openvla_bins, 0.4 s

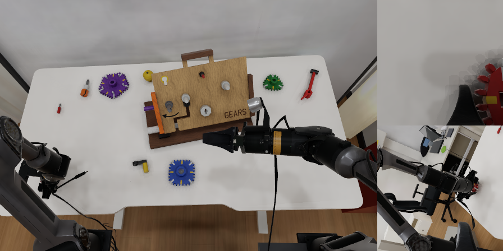R 51 28 592, -95 -3 30, 29 1 96, 39. L -479 186 888, -52 34 79, 6 -90 42, 49. Camera 873, -6 -41 -91

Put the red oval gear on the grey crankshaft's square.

128 128 128 128 128 128 103 128 128 128 128 127 128 0
